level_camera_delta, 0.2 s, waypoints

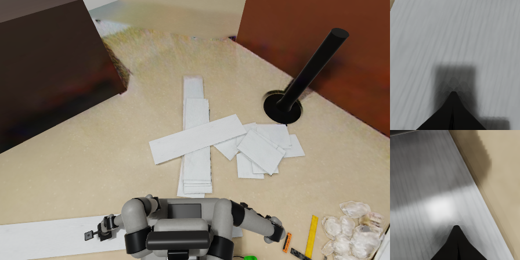R 296 1311 105, -74 64 19, 27 1 96, 0. L -576 1311 -42, -55 80 -24, -38 2 92, 0. Camera 1331, 2 87 49, 100 -2 0

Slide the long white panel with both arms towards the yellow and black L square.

R501500497500500499500 L482499507502500502500
